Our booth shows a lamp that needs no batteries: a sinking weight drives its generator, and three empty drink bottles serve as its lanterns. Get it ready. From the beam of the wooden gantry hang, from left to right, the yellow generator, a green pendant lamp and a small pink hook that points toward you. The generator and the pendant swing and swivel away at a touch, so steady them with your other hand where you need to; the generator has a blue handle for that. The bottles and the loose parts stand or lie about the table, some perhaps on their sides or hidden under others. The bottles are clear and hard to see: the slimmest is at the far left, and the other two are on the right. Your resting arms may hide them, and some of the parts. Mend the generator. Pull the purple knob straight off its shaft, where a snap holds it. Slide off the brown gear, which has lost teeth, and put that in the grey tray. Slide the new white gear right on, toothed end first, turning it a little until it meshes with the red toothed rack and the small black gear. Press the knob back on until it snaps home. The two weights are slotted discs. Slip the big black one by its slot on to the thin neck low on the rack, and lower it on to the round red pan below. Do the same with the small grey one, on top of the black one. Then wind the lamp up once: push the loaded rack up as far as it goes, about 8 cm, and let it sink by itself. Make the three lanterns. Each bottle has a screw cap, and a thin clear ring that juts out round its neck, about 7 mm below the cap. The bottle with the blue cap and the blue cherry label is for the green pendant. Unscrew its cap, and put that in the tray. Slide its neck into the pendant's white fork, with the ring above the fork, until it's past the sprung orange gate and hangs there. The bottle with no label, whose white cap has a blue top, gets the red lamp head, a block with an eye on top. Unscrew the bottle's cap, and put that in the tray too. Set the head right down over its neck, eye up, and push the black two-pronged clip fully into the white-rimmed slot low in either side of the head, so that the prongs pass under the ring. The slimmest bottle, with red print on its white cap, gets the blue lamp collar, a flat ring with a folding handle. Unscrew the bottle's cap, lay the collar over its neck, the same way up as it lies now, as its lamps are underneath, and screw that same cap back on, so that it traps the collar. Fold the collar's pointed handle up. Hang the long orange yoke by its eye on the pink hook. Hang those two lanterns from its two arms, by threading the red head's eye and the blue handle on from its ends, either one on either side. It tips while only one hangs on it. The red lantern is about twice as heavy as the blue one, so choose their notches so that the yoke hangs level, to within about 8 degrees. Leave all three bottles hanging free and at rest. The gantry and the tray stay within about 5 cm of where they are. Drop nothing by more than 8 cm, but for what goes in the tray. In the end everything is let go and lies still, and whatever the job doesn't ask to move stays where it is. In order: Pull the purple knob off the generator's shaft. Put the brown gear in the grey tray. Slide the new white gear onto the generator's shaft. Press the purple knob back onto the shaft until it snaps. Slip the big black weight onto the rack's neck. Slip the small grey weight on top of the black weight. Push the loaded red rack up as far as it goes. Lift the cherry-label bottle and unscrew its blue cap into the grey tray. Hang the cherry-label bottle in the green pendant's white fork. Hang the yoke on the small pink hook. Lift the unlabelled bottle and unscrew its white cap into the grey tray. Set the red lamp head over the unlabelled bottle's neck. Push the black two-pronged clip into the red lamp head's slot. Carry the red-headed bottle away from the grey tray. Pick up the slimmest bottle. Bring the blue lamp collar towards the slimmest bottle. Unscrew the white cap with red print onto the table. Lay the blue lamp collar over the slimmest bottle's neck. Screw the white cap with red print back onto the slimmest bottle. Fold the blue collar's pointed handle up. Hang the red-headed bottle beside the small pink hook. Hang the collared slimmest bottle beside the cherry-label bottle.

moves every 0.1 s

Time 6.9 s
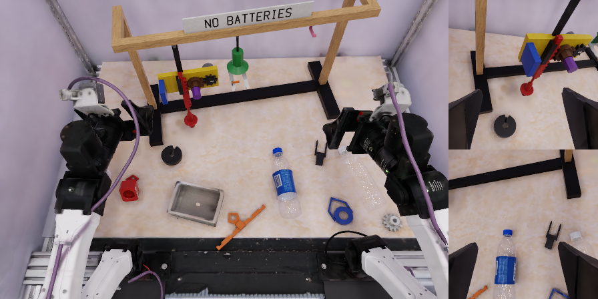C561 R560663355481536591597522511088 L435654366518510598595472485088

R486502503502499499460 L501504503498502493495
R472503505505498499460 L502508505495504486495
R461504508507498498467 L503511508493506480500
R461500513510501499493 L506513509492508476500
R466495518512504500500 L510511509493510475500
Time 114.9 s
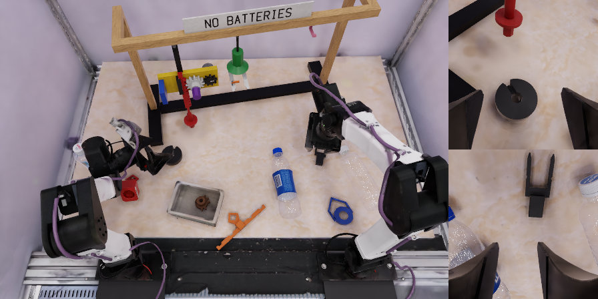C561 R558716368506593535598501480042 L439712372574518565568485428086

R513504494492501500500 L500513500507502507500
R513504495493502500500 L501513499506502506500
R511504494493501499500 L501510500506502506500
R510504494493501499500 L501509500505502506500
R510503494493501499500 L501510499505502505500
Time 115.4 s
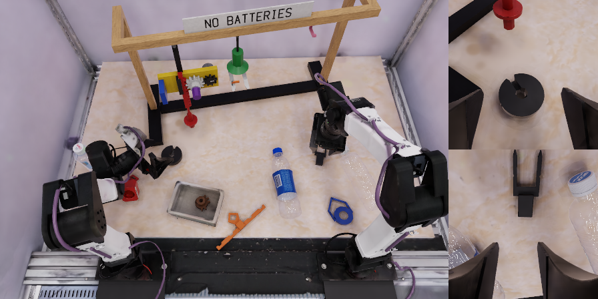C561 R562718368507595529598499478042 L440716372573519565567495426086

R510503494494501500500 L500510499504502505500
R507502494495501500500 L500509499502501503500
R504500494496500500500 L500504500
R502500495497500500500
R502499495 L501502499
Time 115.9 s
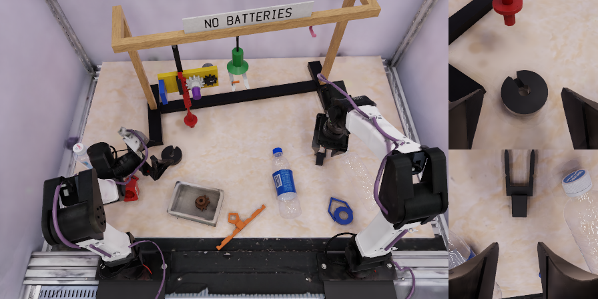C561 R563719367508596526597499477042 L439718372573520566567500426086

R502499496 L502502499
R502499496 L502502498
R502499496 L502502498
R502499497 L501502499
R501500498 L501502499
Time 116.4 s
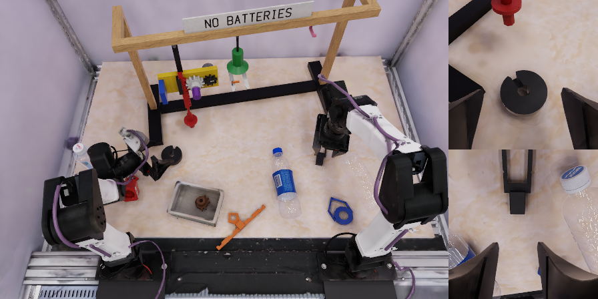C561 R564718367508597524597498477042 L439718372573520566567500426086

hold
hold
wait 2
L503509503
L506517505
L506520506
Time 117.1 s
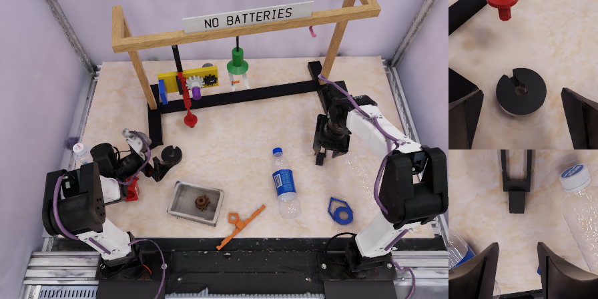C561 R564719366508597524597498477042 L441721372574521564566499425086

L504516507
L501508509504498500500
L501505510505498500500
L501503508503498500500
L500502507503498500500
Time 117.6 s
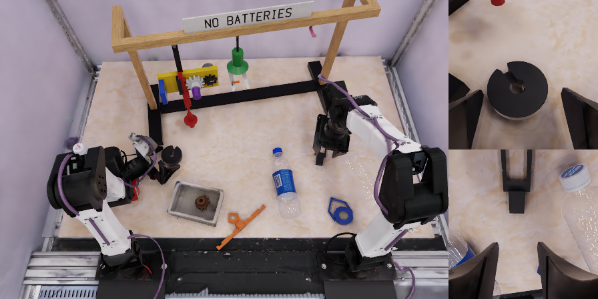C561 R564719366508597524597498477042 L443729373575521563565499424086

L500500507503498500500
L500503507
L501505506
L500503506
L499500506
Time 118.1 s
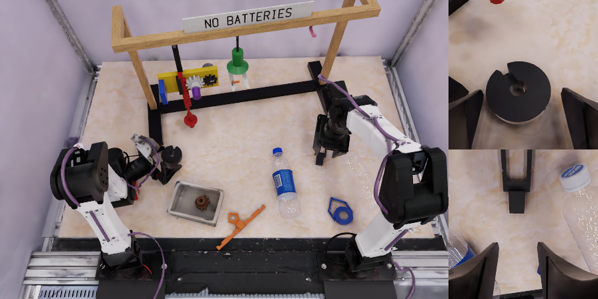C561 R564719366508597524597498477042 L444731374574520564565501424086

L499499505
L499500503
L499501502498498498500
L499501502497498498500
L500501502498498499500
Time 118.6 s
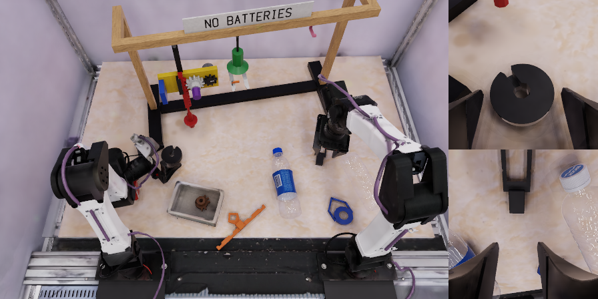C561 R564719366508597524597498477042 L443730375574519565566501425086

L500502501
L500502501
hold
hold
hold
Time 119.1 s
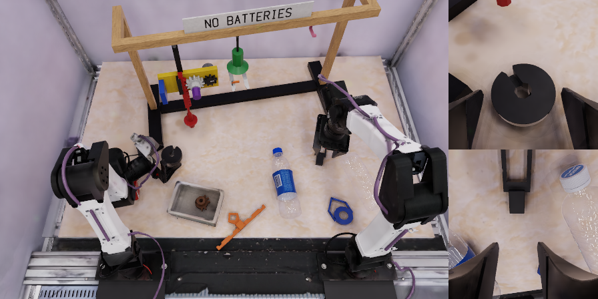C561 R564719366508597524597498477042 L443730375573519566567501426086

L500501500499501500460
L500501500499501500460
L501501500499501500460
L500501500499501500460
L500501499499501500460
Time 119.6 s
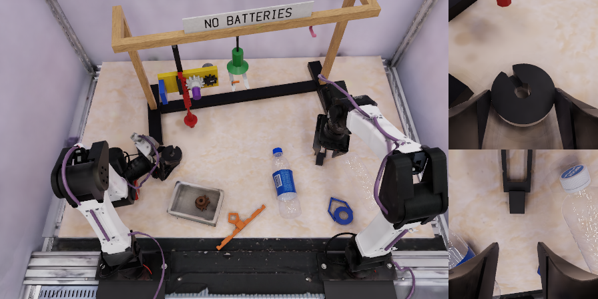C561 R564719366507597524597498477042 L443730375573520565567500426068

L500501499499501500460
L500501498
L500501498
L500501498
L500501498
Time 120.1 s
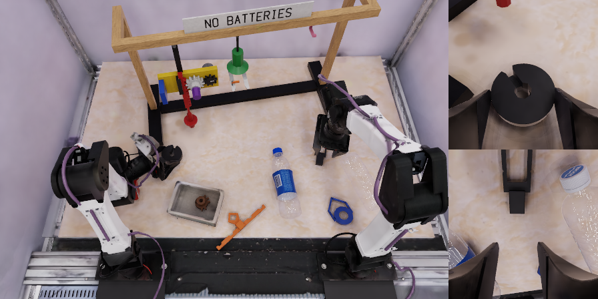C561 R564719366507597524597498477042 L443730376573520565566500425068

L500501498
L500501498
L500501498
L500501498
hold
L501480499500498499490
L503460499500497499490
L511450502502489499490
L518444509507482499490
L523457513508475498490
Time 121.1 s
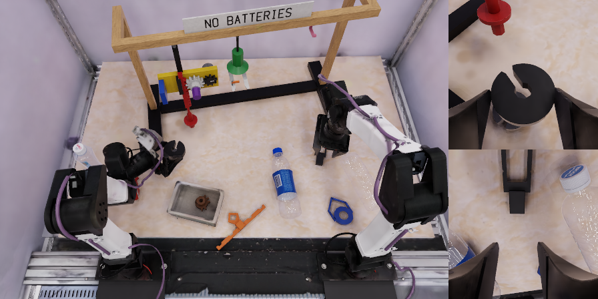C561 R564719366507597524597498477042 L447720374571520567569500427068

L520468517506470496490
L514468522508465495490
L510460527512462495490
L508452528516461494490
L506448528517460493490
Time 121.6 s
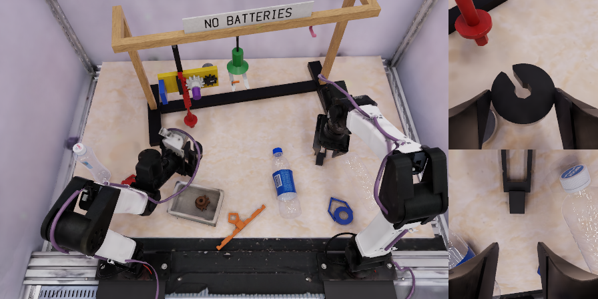C561 R564719366507597524597498477042 L461719373552526581584501446068

L506443530519459492490
L507437532520459490490
L508437532520458489490
L507443528518458488490
L496452526516466488490
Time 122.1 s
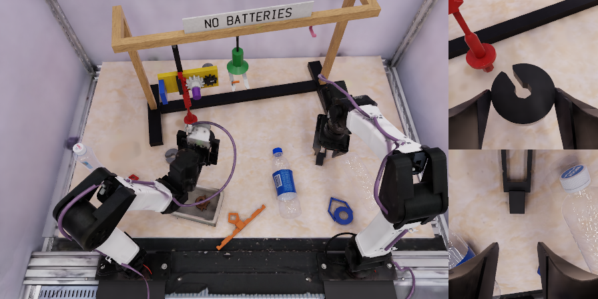C561 R564719366507597524597498477042 L472710379518517597598509480068

L487459524514474488490
L480465521512481488490
L483466521512485488490
L490466520512489488490
L494467520512491488490
